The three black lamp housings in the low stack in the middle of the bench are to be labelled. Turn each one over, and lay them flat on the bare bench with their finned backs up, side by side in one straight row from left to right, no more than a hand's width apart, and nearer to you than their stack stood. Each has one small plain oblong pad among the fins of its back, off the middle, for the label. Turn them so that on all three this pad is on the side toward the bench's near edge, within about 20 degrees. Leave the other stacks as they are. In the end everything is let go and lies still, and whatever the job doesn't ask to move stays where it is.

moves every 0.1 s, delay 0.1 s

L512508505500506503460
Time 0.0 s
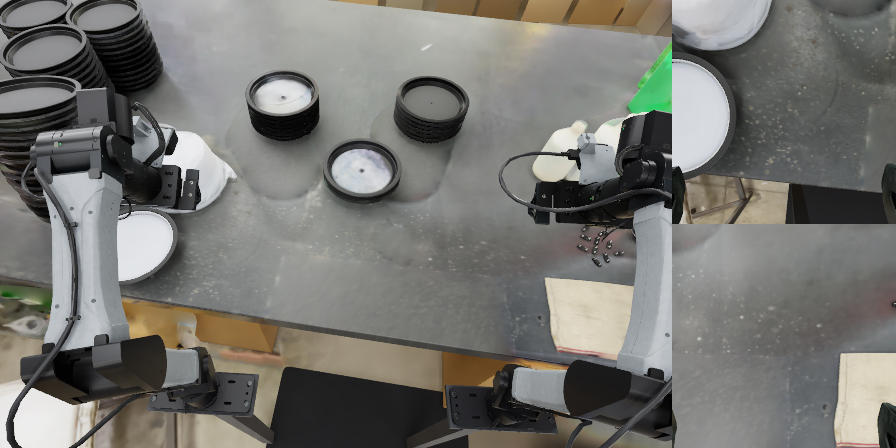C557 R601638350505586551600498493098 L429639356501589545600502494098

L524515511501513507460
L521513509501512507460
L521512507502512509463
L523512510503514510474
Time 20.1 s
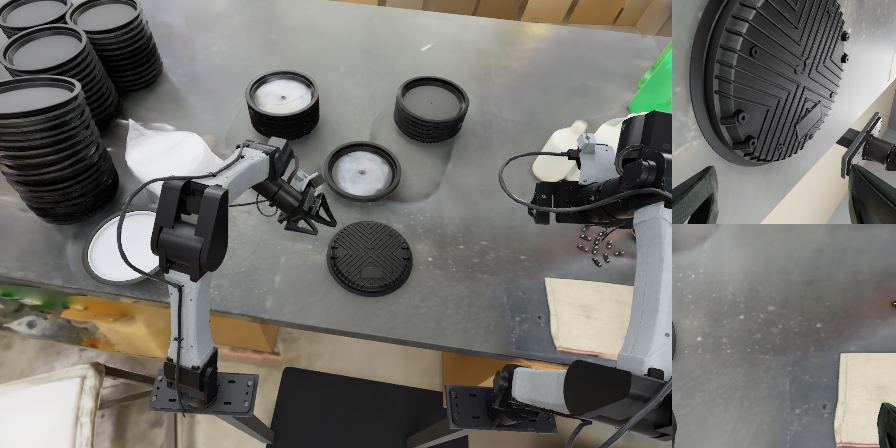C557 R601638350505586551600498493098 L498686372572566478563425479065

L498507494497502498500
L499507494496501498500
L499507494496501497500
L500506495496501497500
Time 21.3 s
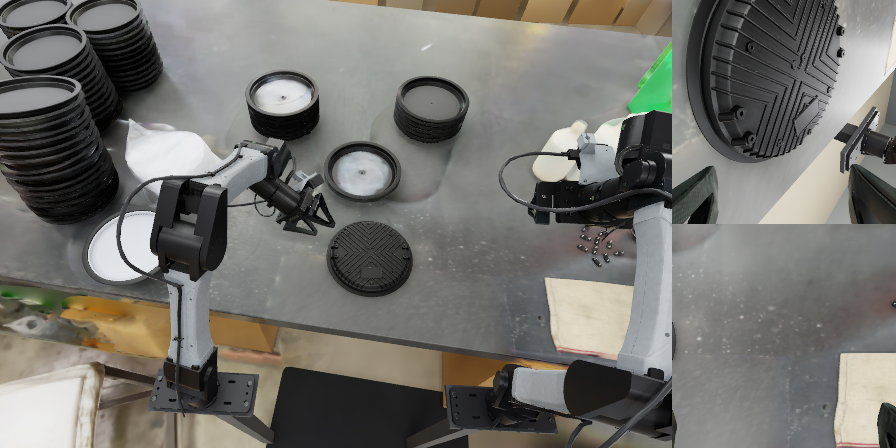C557 R601638350505586551600498493098 L498687370572564475561423480065

hold
R493505504500496498460 L487493497503496503500
R486511509500491495460 L474487493506493506500
R481516511500488493460 L463478491509490509500
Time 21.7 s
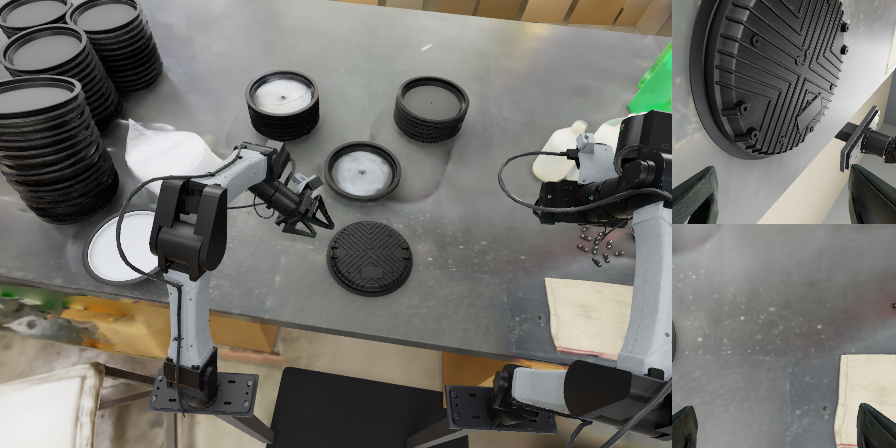C557 R599639352504585552600497497059 L495689368572565475563424483065

R486513506500491494462 L471473498511492508500
R487512505500491493474 L470473498512492510500
R486512507501489492492 L467478494510491511500
R482514509501487492500 L460478492510489513500
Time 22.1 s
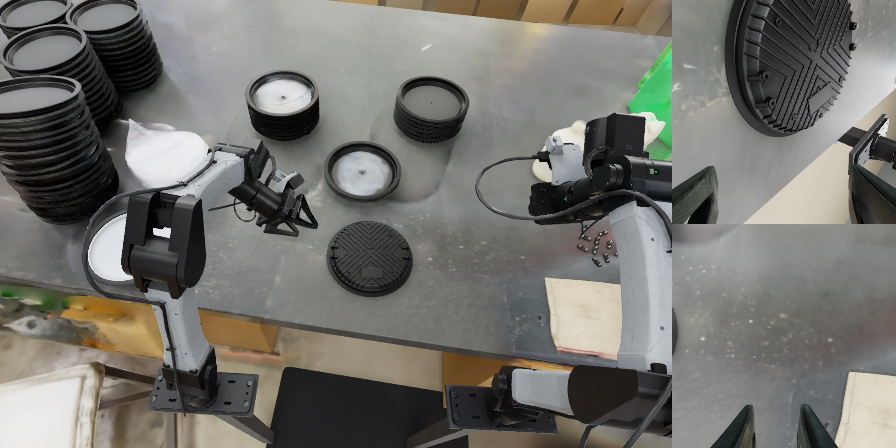C557 R593644356503586552599492508022 L485682366569571487569430482065

R488510505501490493500 L469480496509491511500
R487511505501490493500 L468480495508491511500
R485513507501489492500 L465481492507490512500
R481516509501487491500 L458478490508488514500
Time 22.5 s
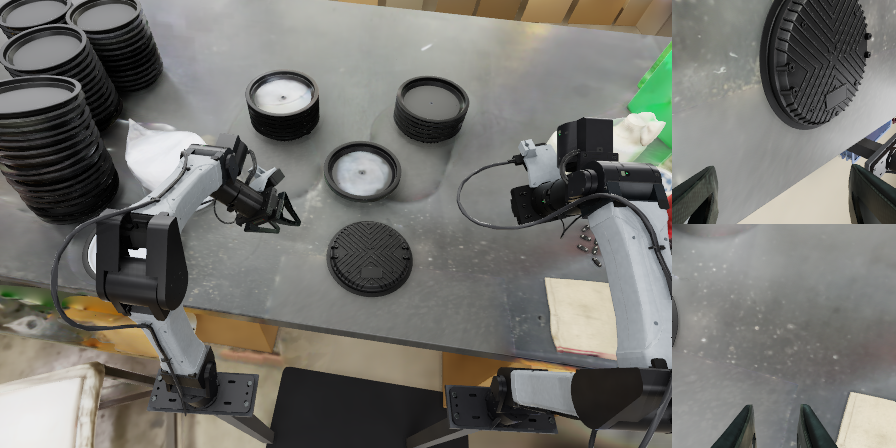C557 R588648359502585553597486520022 L475677365564577498576437484065

R488511506501490493500 L469481493507491512500
R488513506500490492500 L468482493507491512500
R485515509500489492500 L465483491506490513500
R481520511500486491500 L457479489507487514500
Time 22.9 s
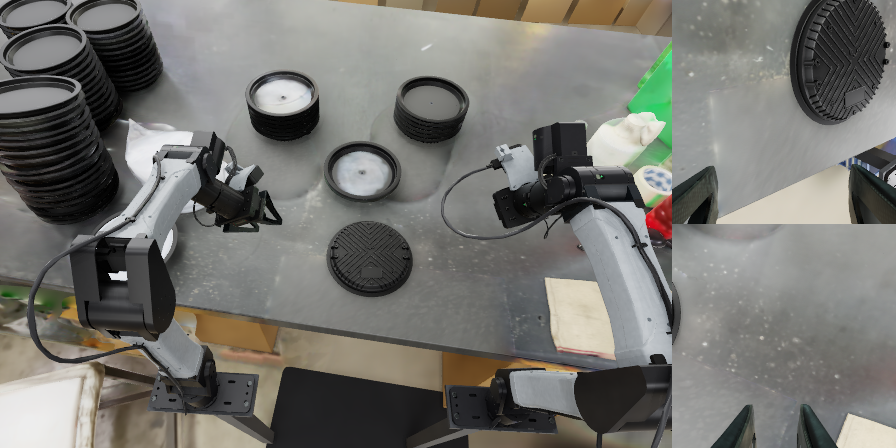C557 R582651363501583555593479531022 L465672363556582508582445488065

R480522512500486490500 L456476489508487515500
R480523512500485489500 L455477489508486516500
R481522511500486489500 L456478489507487516500
R481522511500486489500 L455477489507486517500
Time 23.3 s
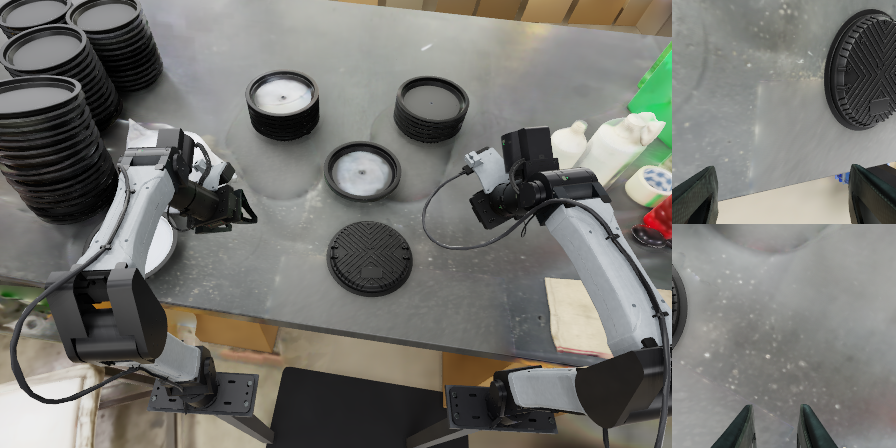C557 R574658368499583556583469546022 L451666359543588521590456498065

R481522512500485489500 L454475490507486517500
R481522512500485489500 L455472492508487517500
R481523511500485489500 L454469493508487518500
R479523511501485489500 L454467492508487518500
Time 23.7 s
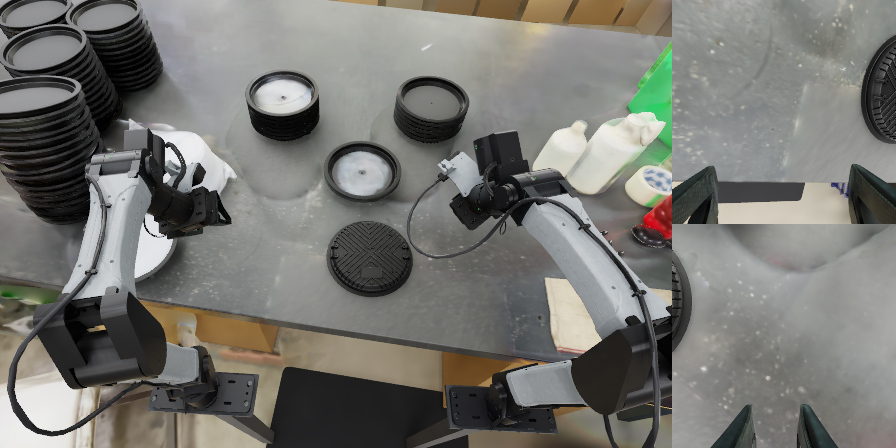C557 R566664373498582558572461557022 L438661356530591528594467510065

R480522511501485489500 L455468491508487518500
R480523510500485489500 L454468490508487518500
R480523511500485489500 L454467489507487519500
R480523511501485489500 L455468489506487519500
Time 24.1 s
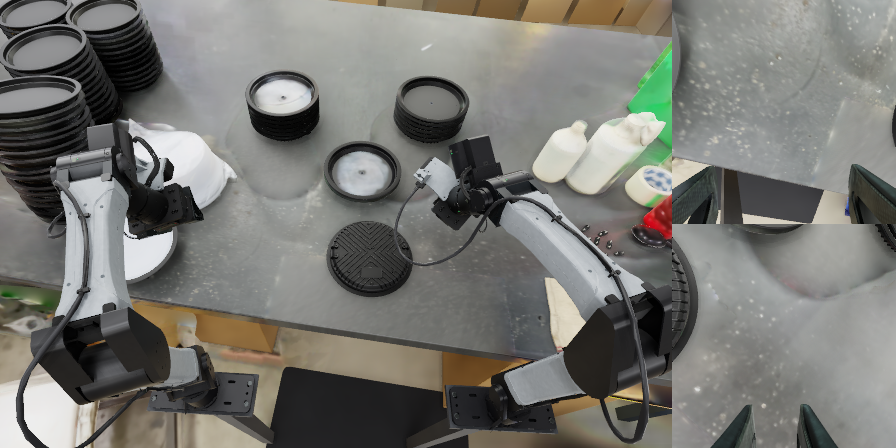C557 R560669378496581559561455566022 L427656355516593534595476521065

R480523511501485489500 L455467488505486519500
R479524510501485488500 L454467487505486519500
R480523510501485489500 L456467487505486518500
R480524510501485488500 L456467485504486518500
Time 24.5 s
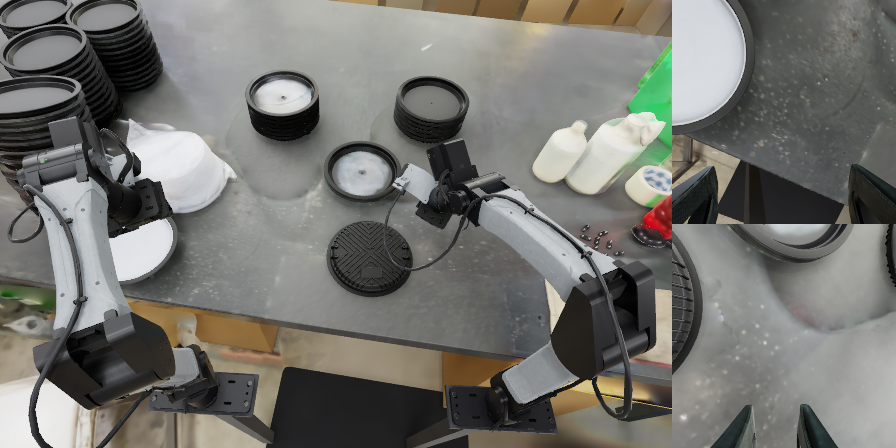C557 R552675383494580560546449573022 L414651353500593538593487533065

R479524511501484488500 L456466484503485519500
R480523510501485489500 L458468485502486518500
R476522513503483488500 L470476489501490514500
R472521517504481487500 L481483492500494510500
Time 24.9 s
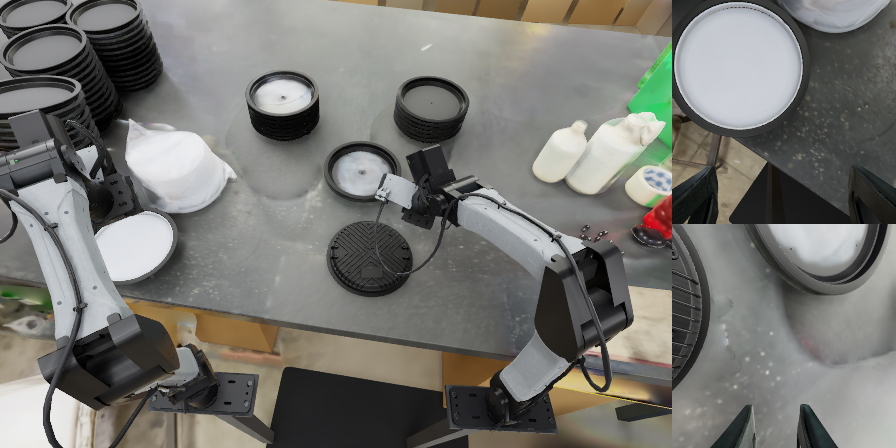C557 R545682387492579560529444578022 L403644350484591539590497544065

R478515512503485489500 L489488495500496508500
R478512514504485490500 L491488496501497507500
R476504519507486492500 L492488497501497506500
R475504519506486492500 L493488497502497506500
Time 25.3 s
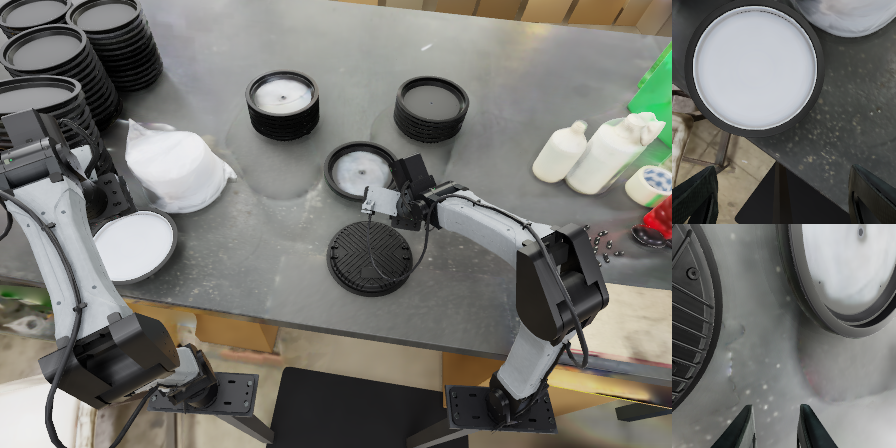C557 R538689391491579560510440580022 L402644350482591538589499545065

R479507515504487492500 L494490497501498505500
R482505514505489494500 L496493498501498504500
R484502514505491495500 L498494499501499502500
R486501512504493496500 L500496499
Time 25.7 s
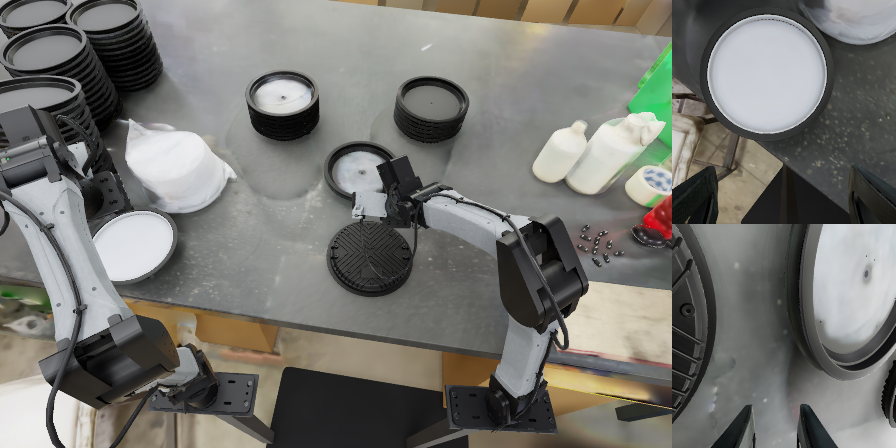C557 R534694394489579560497439579022 L400642350477590538588503547065

R487500510504494497500 L501497500
R488499510504495498500
R488498510504495498500
R488499510504495498500
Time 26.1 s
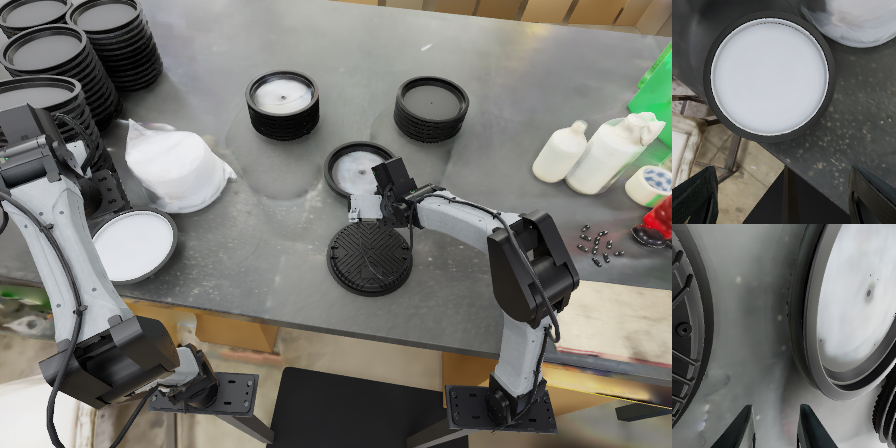C557 R532696395488579561491438578022 L400642350477590538588503547065

R488499509503496498500
R490497508503497498500
R492495507503498499500
R494494506503499500500
